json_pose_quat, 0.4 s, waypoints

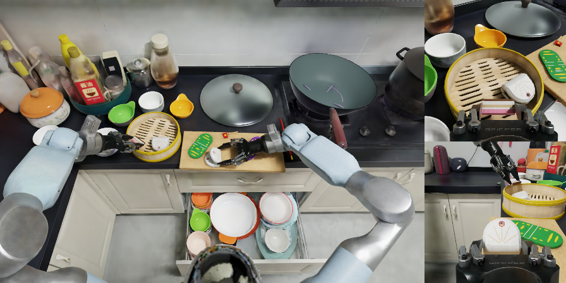R 529 -9 50, -5 93 -36, 100 5 0, 66. L 572 306 87, 54 -46 -71, -62 -78 3, 55. Camera 2 18 891, 58 0 -82, 0 -100 0
{"right": {"position": [0.529, -0.009, 0.050], "rotation": [0.411, -0.566, -0.598, -0.391], "gripper": 0.066}, "left": {"position": [0.572, 0.306, 0.087], "rotation": [0.138, 0.874, -0.301, 0.356], "gripper": 0.055}}

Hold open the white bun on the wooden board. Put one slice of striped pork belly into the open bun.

{"right": {"gripper": 0.024}, "left": {"position": [0.560, 0.247, 0.088], "rotation": [0.183, 0.831, -0.389, 0.353], "gripper": 0.014}}
